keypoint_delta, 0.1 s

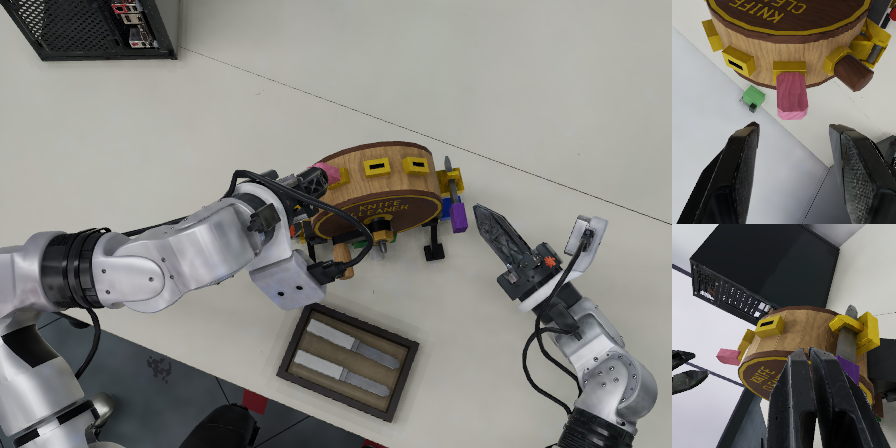R 156 760 254, -60 -2 80, 38 87 30, 0. L -34 686 258, 37 73 57, -83 53 -15, 40. Camera 942, 0 95 30, 100 0 0

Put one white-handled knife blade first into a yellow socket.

R500500500 L500498498497503499504498500
